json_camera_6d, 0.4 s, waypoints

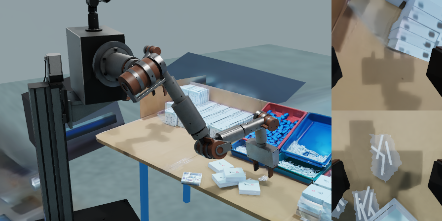R 442 273 1757, 17 87 47, 64 27 -73, 71. L -38 -107 2389, 23 86 45, 89 0 -45, 72. Base. Camera 910, 0 -94 -34
{"right": {"position": [0.442, 0.273, 1.757], "rotation": [0.753, -0.423, 0.504, 0.635, 0.266, -0.725], "gripper": 0.071}, "left": {"position": [-0.038, -0.107, 2.389], "rotation": [0.390, -0.505, 0.770, 0.892, -0.001, -0.453], "gripper": 0.072}, "base": [0.000, 0.000, 0.000]}

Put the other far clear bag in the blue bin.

{"right": {"position": [0.451, 0.304, 1.776], "rotation": [0.754, -0.424, 0.502, 0.632, 0.260, -0.730], "gripper": 0.059}, "left": {"position": [-0.038, -0.107, 2.389], "rotation": [0.390, -0.506, 0.770, 0.892, -0.001, -0.452], "gripper": 0.072}, "base": [0.000, 0.000, 0.000]}
